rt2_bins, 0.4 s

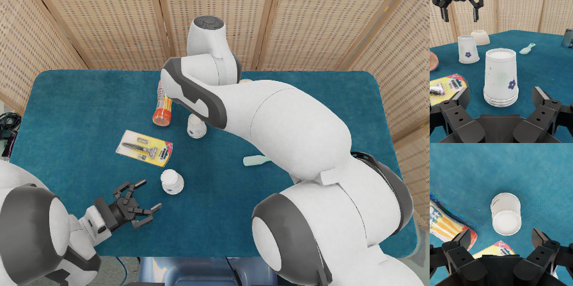R 641 50 133, -13 16 -98, -76 -65 0, 85. L 370 180 63, 60 -75 -28, -78 -63 1, 84. Camera 220 -22 889, 37 0 -93, 2 -100 0

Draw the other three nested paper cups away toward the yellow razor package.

0 128 128 128 128 127 129 1 128 128 127 128 128 128 1
